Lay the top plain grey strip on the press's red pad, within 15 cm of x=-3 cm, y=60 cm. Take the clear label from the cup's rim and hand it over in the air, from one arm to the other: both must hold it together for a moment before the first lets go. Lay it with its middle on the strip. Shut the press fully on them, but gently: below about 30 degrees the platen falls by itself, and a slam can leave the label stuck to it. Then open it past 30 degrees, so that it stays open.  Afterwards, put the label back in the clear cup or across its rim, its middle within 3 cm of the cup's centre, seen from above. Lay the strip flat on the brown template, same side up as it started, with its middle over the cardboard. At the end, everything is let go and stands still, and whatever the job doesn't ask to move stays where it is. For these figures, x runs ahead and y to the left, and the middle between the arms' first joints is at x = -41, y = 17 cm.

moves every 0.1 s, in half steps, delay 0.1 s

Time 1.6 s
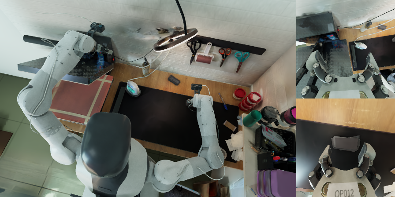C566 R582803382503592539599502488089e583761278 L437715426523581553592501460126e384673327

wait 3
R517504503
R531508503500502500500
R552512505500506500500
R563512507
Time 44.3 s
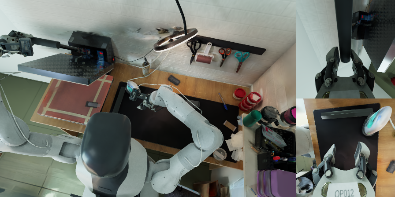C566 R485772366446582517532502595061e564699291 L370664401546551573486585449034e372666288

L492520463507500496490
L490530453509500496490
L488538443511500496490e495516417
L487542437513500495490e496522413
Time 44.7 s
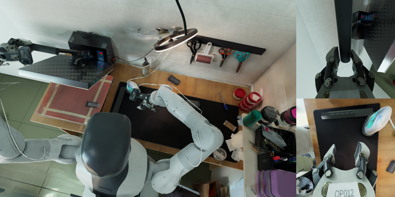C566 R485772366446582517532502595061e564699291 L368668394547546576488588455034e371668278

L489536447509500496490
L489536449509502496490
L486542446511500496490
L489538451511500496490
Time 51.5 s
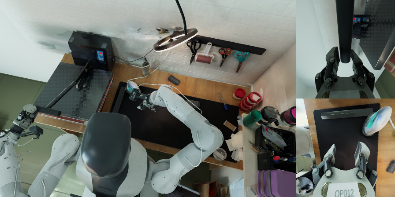C566 R485772366446582517532502595061e564699291 L356722344550504586500600495035e374711226

L507434525505500503490
L507434525502500502490e497460517
L505434523502500502490e498458519
L505432523500500502490
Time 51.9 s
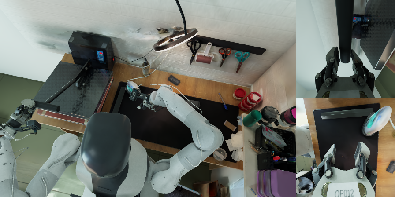C566 R485772366446582517532502595061e564699291 L357715348550509586498600490035e374704229

L505430523500502502490
L504424528501502504490
L505420532501500504490
L506414540499500504490
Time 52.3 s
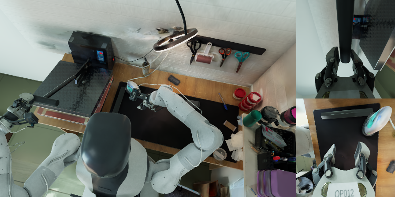C566 R485772366446582517532502595061e564699291 L358707353550517585497598482035e373696234

L509412543499500504490
L509408549497500507490
L509404553497498507490
L510404557495498507490
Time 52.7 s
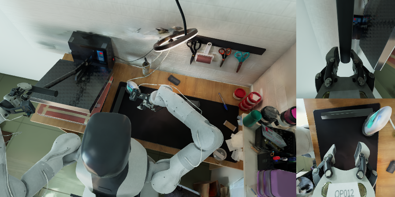C566 R485772366446582517532502595061e564699291 L360696362550526582495596472035e372686242

L511404559495500505490
L511404561497500505490
L510406563497500507490
L510408565497498507490
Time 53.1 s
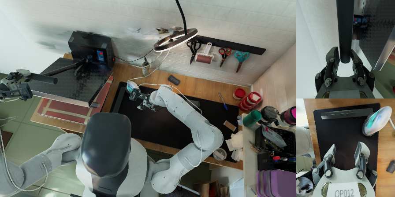C566 R485772366446582517532502595061e564699291 L363685373550537578492592461035e372676255

L510410567497498507490
L511412569497498507490
L511412571495500507490
L510416574497498507490
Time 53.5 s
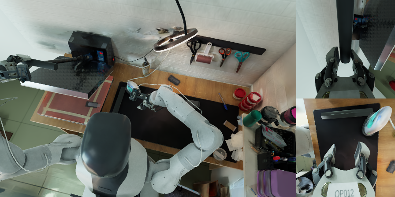C566 R485772366446582517532502595061e564699291 L366676383549546574490587452035e373669269

L512422575497498507490
L509438561501498506490
L505452542505498505490
L500460527505498505490
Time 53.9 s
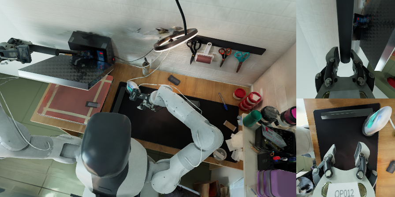C566 R485772366446582517532502595061e564699291 L369668395548553570488583446035e375665286

L498464521505500505490
L497466517507500503490
L497470515509498502490
L497472513507498503490
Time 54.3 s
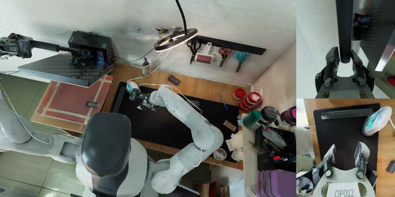C566 R485772366446582517532502595061e564699291 L370666399548554569487582444035e376665292

L497470515507498503490
L497470515507498503490
L496472511507498503490
L495474507507498503490
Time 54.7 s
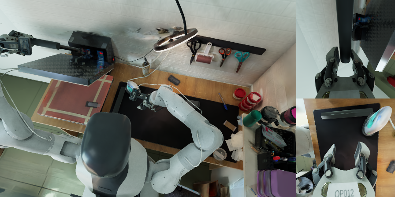C566 R485772366446582517532502595061e564699291 L370665400548555568487581443035e376665294

L495476503507498503490
L495478505509498502490
L497480507509498502490
L500500500500500500490
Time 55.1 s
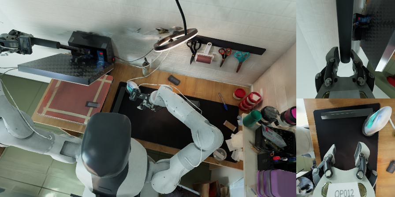C566 R485772366446582517532502595061e564699291 L370665401548555568487581443035e376665296

L500500500
hold
hold
hold
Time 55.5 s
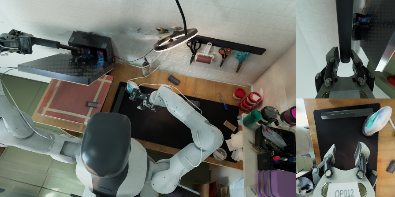C566 R485772366446582517532502595061e563698292 L370665401548555568487581443035e376665296

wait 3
R484500503502500500500 L500498500502500500540
R468500505 L500498500502500500540
R430502507503496497495 L494494489500500500540
R404502512505496497495 L489490478500500500520
R382500513507494496493e439504558 L479480451506500499511
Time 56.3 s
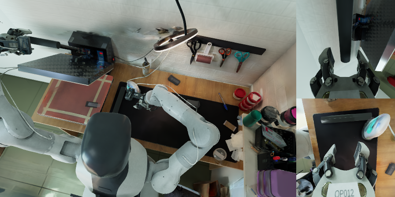C566 R473773368447583519531499595057e556697297 L370663399548555568487581444078e376665292

R376500514507494494495e433512561 L473476432510500498506
R370500512507494496494 L474484418525504493500
R370500514507494496500 L478496415536506488500e450542363
R372506515507494496495 L481506420536506486500e446556371
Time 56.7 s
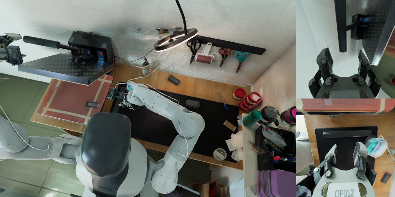C566 R449773371449583522528492596050e541699308 L364660385550542575489590457083e372668278

R371508518507496494500e407530553 L491506430534510487500
R377516516507496494500e409542550 L493506450525506491500
R376518514506496499500 L493508467515504493500
R400520511 L499504484507502496500
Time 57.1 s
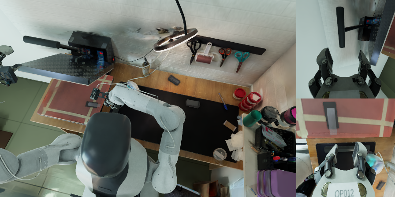C566 R427775374452584525526487596047e525703316 L363660375556526579493596474083e366676262

R419516511504498499500 L499502494
R445510512e457538517
R462508506e475536516
R478504501
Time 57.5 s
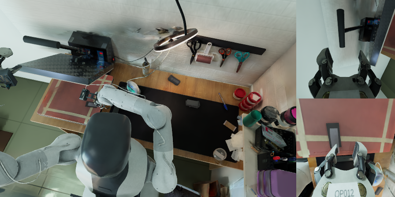C566 R413778377453584526525484596047e512709320 L363661374557523579494597476083e365677260

R489502498
hold
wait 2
R497504497502500498500
R495506495
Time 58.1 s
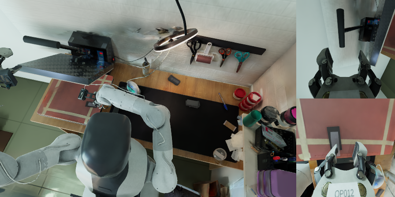C566 R411779377452584526525484596047e511711321 L363661374557523579494597476083e365677260

R494506493
R497506497
R498506498e506518509
R498506498e508520510
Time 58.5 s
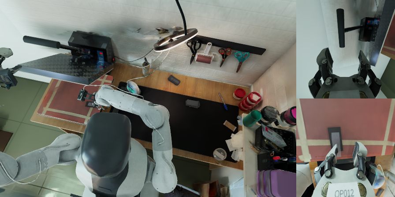C566 R411780376453584527525483595047e510711321 L363661374557523579494597476083e365677260

R497502497
R500502500
hold
R500504500
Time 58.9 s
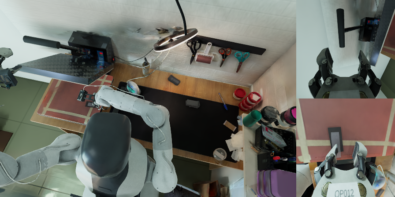C566 R410780376453584526525484596047e511714322 L363661374557523579494597476083e365677260

R500504500e508516507
R502506500e508518509
R500500500
hold
hold
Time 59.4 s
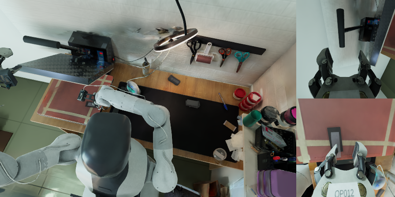C566 R410780376453584527525484595047e512716323 L363661374557523579494597476083e365677260

hold
hold
R507502496
R517502494
R525502495
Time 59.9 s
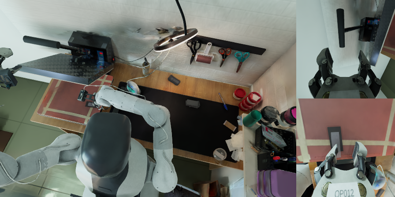C566 R411780375452584526525484596047e513715323 L363661374557523579494597476083e365677260

R528502496
R528502496e533508503
R528502496e535510503
R525502491
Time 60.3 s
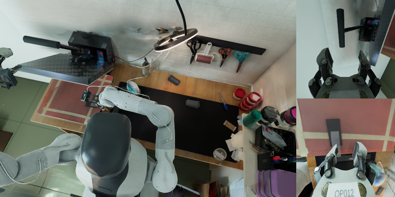C566 R417781375453584527525484595047e519715323 L363661374557523579494597476083e365677260

R525502491
R516500497
R506500501
R505488497500500498500
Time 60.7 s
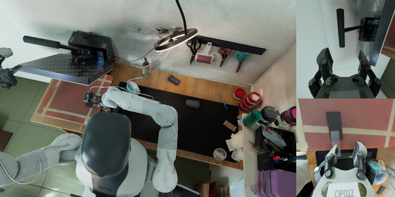C566 R420781374453584526525484596047e522716323 L363661374557523579494597476083e365677260

R507478492495498495500
R515484474483494485500
R523498462470494476500
R518502468475494479495e471512506
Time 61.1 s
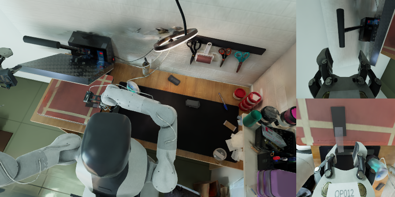C566 R422780369460590516521492597047e521715323 L363661374557523579494597476083e365677260

R510498481483496485495e477516505
R504498489490498494500
hold
hold
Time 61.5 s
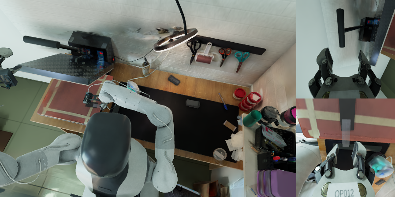C566 R424780365468595505518501598043e516716323 L363661374557523579494597476083e365677260

hold
R498510502
R496522501
R498526500
R502524498
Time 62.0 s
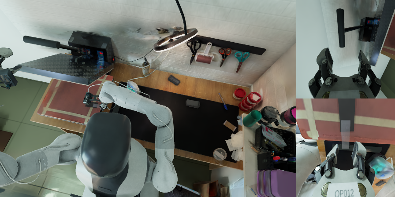C566 R424782365467594505518501598043e516717324 L363661374557523579494597476083e365677260

R502514500500498500475
R502508500498498500475
R502504502500500500484
R502502502
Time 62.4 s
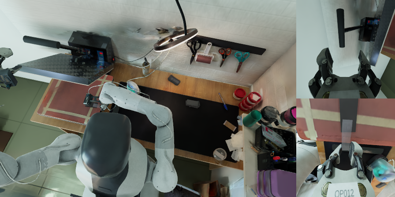C566 R424784365467594504517501599022e516718324 L363661374557523579494597476083e365677260

R502502502
R504502501
R502502502500500498507
hold
hold
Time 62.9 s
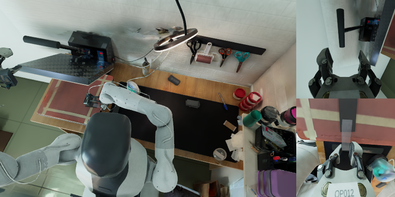C566 R424784365467594505517501599022e516718324 L363661374557523579494597476083e365677260

hold
hold
R508486498
R513468495
R549456491503504495500
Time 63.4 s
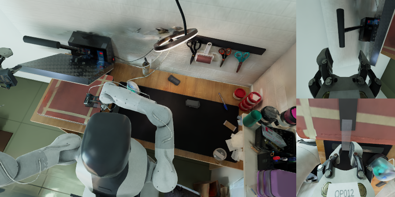C566 R425783365469595504517501599022e517717323 L363661374557523579494597476083e365677260

R579452487504506489500
R612472486508508478500
R624490486510510469500
R634502484510512463500
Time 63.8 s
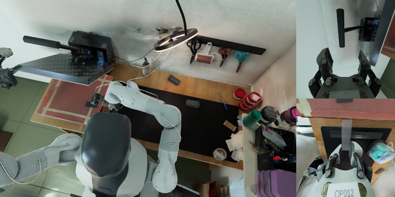C566 R443777363480598509522496597022e527710320 L363661374557523579494597476083e365677260

R634504486511512465500
R634504486511512465500
R634504486510512463500
R632504484511512465500e526448451
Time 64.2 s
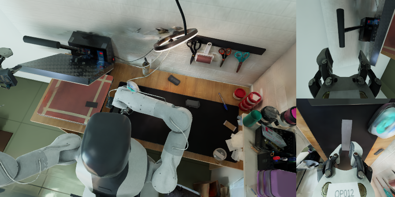C566 R470779360507598516528482594022e537702313 L363661374557523579494597476083e365677260

R634504484511512467500e526448447
R637500483512514469500
R634500477510512471500
R633500473509510476500
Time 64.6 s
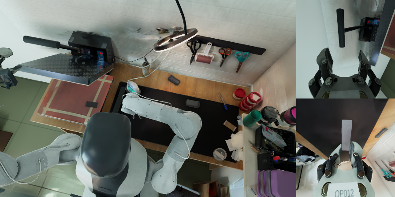C566 R498781357531592522530468590022e543694304 L363661374557523579494597476083e365677260

R633500469508510478500e538470439
R632500466506512482500e539470432
R632498468509512484500
R629498464508510488500
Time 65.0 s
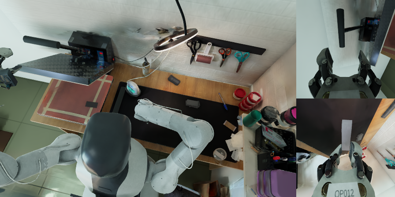C566 R528781351548584525531457585022e553689290 L363661374557523579494597476083e365677260

R626498459506508490500
R625498455505508495500e553498403
R625498453505508497500e549502393
R629496454507510496500
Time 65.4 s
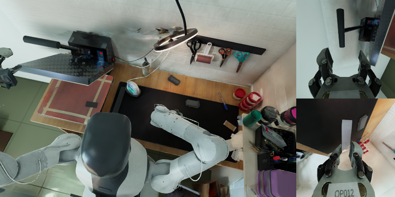C566 R551781344553581525532453582022e564690275 L363661374557523579494597476083e365677260

R625498453506510499500
R623498453506508501500
R623496455508508500500e529538385
R624498451506510501500e512532393
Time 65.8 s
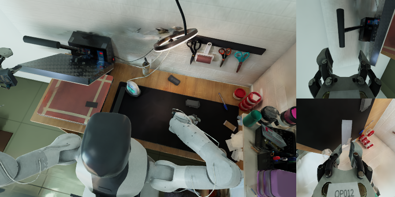C566 R579780334556578527535448578022e574697251 L363661374557523579494597476083e365677260

R626496448504512499500
R617498434494512501500
R607498418484512503500
R587496400471514506500
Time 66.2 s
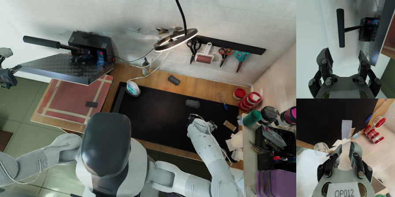C566 R602781321557580519540453579022e573699236 L363661374557523579494597476083e365677260

R570496387459514509500
R549496387453512510500
R536498390451510511500
R526500404455508510500e470452539
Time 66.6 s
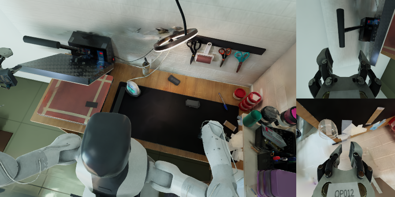C566 R612781298551585487549484586022e567694234 L363661374557523579494597476083e365677260

R523500417461508508500e471456547
R517508447476506503500
R509518476488504503500
R501514494
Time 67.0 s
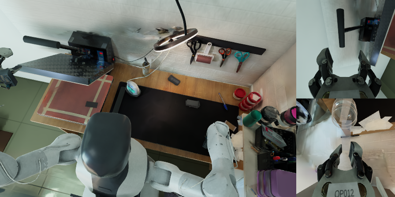C566 R616783286547583469553502585022e564688240 L363661374557523579494597476083e365677260

R500504500e496492511
Re493492508
hold
hold
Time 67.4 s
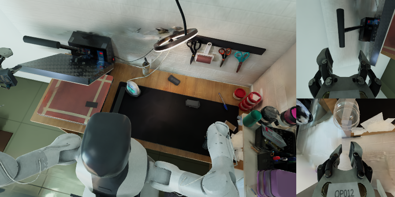C566 R616784285546583468553503585022e564688241 L363661374557523579494597476083e365677260

hold
R500512502
R500524502
R500538500
R500544498e508502527
